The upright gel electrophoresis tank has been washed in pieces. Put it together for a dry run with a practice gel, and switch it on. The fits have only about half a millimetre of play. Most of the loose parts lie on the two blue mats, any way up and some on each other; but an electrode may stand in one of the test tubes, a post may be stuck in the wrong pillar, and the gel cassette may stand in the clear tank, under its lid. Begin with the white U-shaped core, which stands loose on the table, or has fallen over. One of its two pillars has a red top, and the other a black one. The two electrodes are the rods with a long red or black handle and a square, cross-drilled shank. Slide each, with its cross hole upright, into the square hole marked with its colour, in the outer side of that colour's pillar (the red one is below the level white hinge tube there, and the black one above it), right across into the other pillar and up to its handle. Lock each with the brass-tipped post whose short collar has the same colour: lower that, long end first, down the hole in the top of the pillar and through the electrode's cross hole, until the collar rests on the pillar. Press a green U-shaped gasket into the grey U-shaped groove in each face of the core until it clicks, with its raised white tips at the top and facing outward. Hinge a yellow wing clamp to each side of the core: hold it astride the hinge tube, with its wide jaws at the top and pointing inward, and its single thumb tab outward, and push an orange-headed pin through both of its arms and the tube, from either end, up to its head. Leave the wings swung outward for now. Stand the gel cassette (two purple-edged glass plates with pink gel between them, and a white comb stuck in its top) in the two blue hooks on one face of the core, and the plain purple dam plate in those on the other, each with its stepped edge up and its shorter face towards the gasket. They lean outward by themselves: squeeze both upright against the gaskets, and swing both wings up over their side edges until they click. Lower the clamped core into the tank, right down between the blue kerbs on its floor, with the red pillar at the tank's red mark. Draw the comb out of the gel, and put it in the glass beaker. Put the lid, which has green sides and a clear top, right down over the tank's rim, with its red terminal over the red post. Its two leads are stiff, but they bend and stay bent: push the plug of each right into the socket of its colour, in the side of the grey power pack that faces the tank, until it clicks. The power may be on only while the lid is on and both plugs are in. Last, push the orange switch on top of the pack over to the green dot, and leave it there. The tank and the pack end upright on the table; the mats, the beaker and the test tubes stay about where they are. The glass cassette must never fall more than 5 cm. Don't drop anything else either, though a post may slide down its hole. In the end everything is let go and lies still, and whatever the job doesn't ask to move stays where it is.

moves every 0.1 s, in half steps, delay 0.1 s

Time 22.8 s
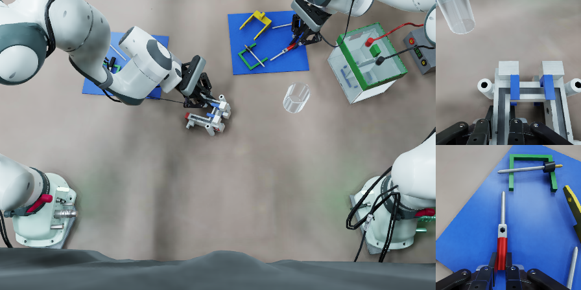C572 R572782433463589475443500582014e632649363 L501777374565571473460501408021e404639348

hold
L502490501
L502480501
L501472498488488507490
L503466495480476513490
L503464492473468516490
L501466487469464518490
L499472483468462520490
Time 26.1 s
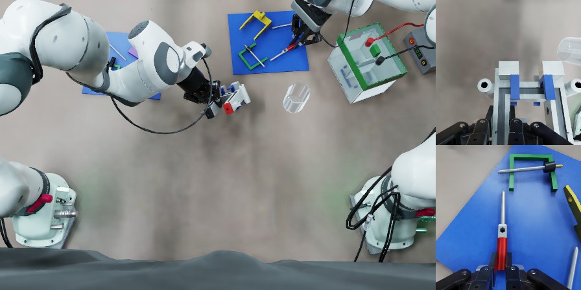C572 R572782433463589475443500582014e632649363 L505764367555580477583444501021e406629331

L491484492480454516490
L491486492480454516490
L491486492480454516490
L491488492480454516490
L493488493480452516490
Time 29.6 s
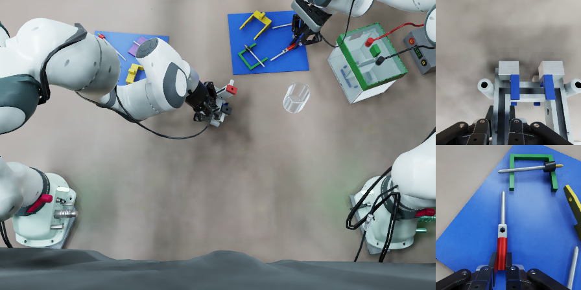C572 R573782433463589475443500582014e632649362 L505768361549586487526500597021e410629325

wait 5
R499470502
R499440502
R499436502
R473436494501490503490
R446446484501480506490
R449468484501482506490
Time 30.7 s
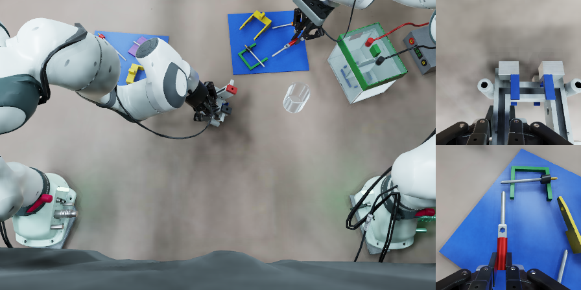C572 R572774433464589474440499580014e632645360 L505768361549586487526500597021e410629325

R433488483502476508490
R424502484503470509490
R428506489503470509490
R417510492506468513490
R411516495506468516490
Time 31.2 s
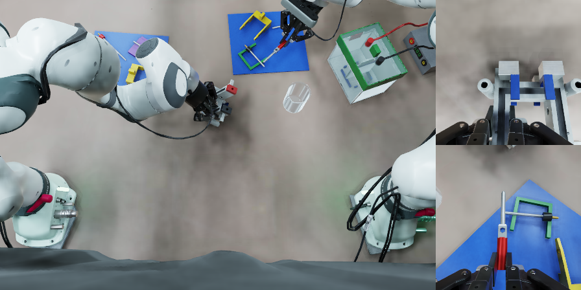C572 R560769427463588469428495569014e629644359 L505768361549586487526500597021e410629325

R420518498506470516490
R415520500505470518490
R410520499509470520490
R416518501507474519490
R410516499510474521490
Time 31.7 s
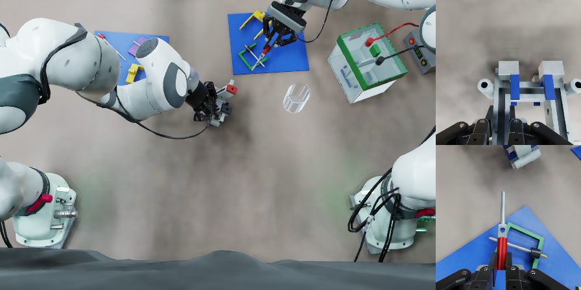C572 R545770422461585464417484553014e626648361 L505768361549586487526500597021e410629325

R405516500511474524490
R412516503512478522490
R407518504514480526490
R402518504515480529490
R419516507513486525490
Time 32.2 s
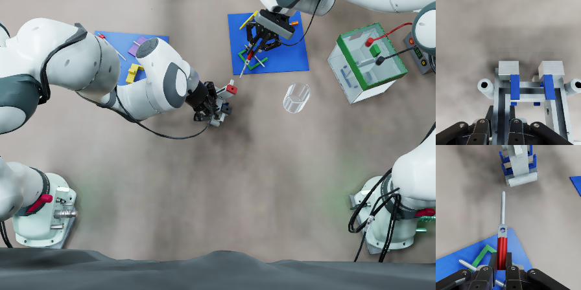C572 R531770417456581462412470537014e624652364 L505768361549586487526500597021e410629325

R417514506513488525490e512558536
R416512508513488528490e518564538
R433510511509494523490
R436510514509496523490
R441510517509496523490
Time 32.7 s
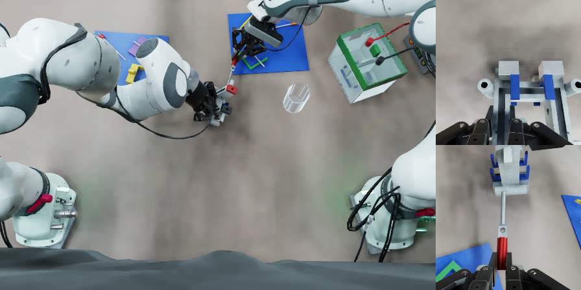C572 R519772413450578462414457526014e625658367 L505768361549586487526500597021e410629325

R450508518510498518490e529562533
R455514514506500516490e533564533
R462518514503502514490
R468522513501506513490
R475518517501508510490
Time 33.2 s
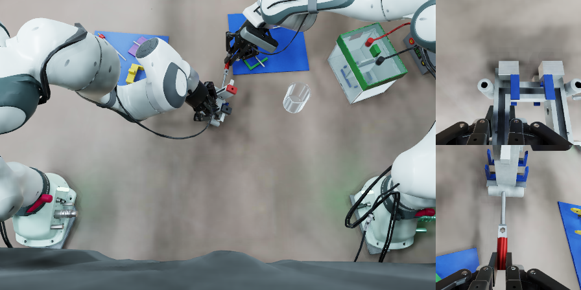C572 R513774411446576462416450519014e627663370 L505768361549586487526500597021e410629325

R476514515502506508490e528552523
R475514510501506506490e528554523
R475516505498506506490
R475518503496508507490
R475520498496508507490
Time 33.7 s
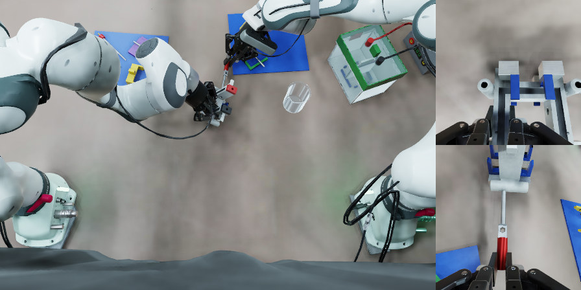C572 R513777412446576464416449518014e630668372 L505768361549586487526500597021e410629325

R474514500497508505490
R476506501497508505490e519540515
R476500504498508503490e518536512
R478496508498508506490
R483494515498508506490
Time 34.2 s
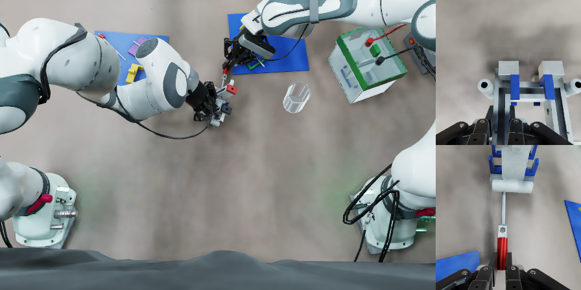C572 R512780410446575463416449518014e631671374 L505768361549586487526500597021e410629325

R486494517498510506490
R489494517500508504490
R490498512498506503490
R491500506
R493502503
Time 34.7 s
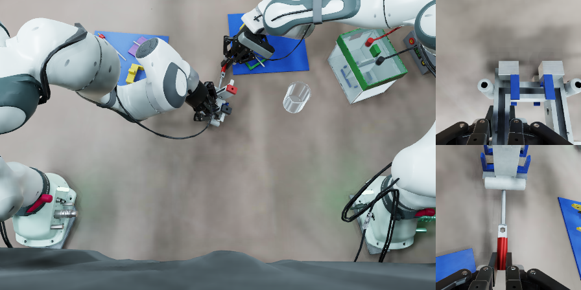C572 R510779411443574464418447521014e633674375 L505768361549586487526500597021e410629325

R496502502
hold
hold
hold
hold
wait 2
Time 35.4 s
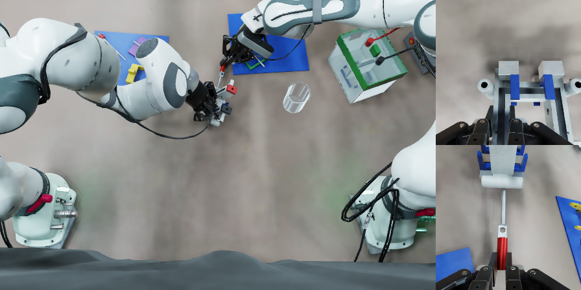C572 R510779412442573464419446522014e633675375 L505768361549586487526500597021e410629325

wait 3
R504502500
R505498496508504495490
R507496490513506492490
R507494490513506492490
R511494486510504492490
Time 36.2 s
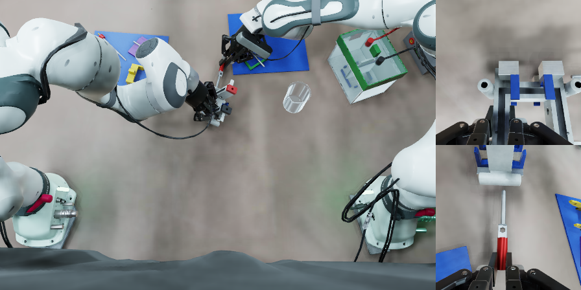C572 R509779412442574467419446522014e633675375 L505768361549586487526500597021e410629325

R515494488506502494490
R517496492505500496490
R516498494
R514498493
R513498492
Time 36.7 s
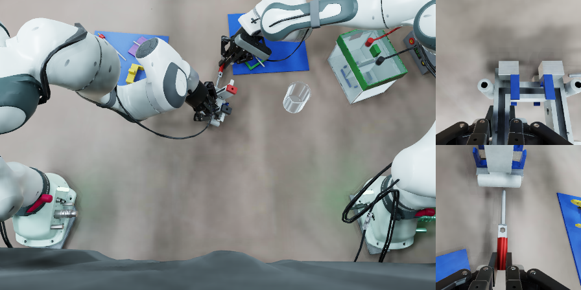C572 R509779411443576469418448522014e632672374 L505768361549586487526500597021e410629325

R510496492
R508494495
R506496499
hold
hold
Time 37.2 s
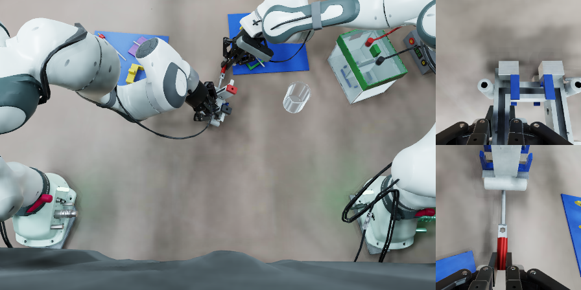C572 R511779410445578470417448520014e632670373 L505768361549586487526500597021e410629325

R494498501
R493498500
R493498500
R493498500
R493498500
R493498500
R493500500
R494500501
R494502501
R494502501
R494502498
R493502496
R494500494
R494500494
R494500494
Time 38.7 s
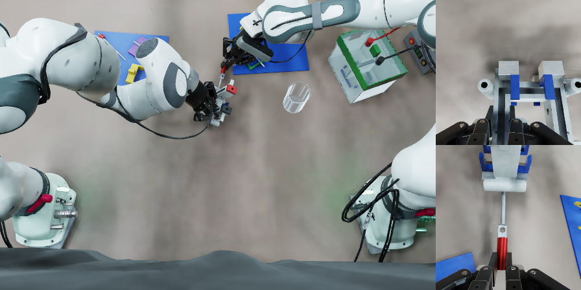C572 R510779410444577470417448521014e633670373 L505768361549586487526500597021e410629325

R495500492
R497502491
R497502491
R498502489
R496502488
R497502486
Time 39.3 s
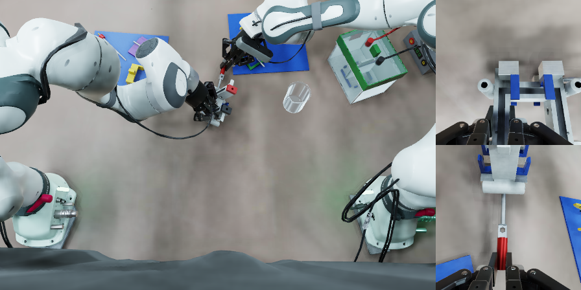C572 R510779409444577469417448521014e633670373 L505768361549586487526500597021e410629325

R495502485
R496502481
R496500476e506496499
R495500468e506494499
R493500462
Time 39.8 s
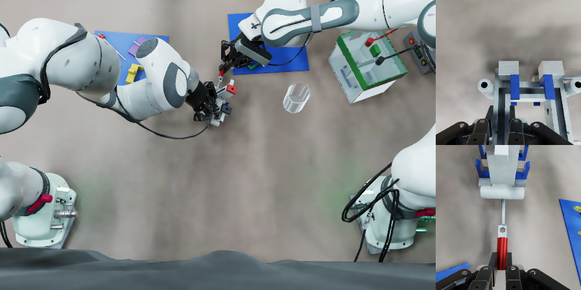C572 R508779406443576469418448521014e632670373 L505768361549586487526500597021e410629325

R494502461
R498500463
R499498468
R501498472
R504496476505500496490
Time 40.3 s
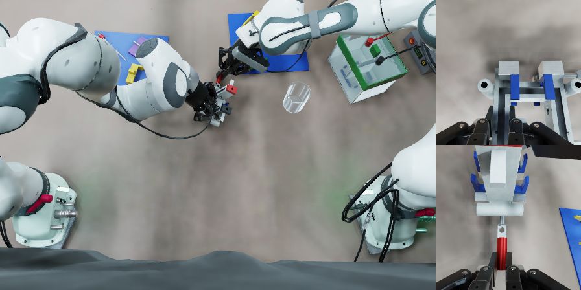C572 R506779400443576468418447522014e632669373 L505768362549586487526500597021e410629325

R504496479505500496490
R505494484505500496490
R505494484506500494490
R506494483506500494490
R505494484508500495490
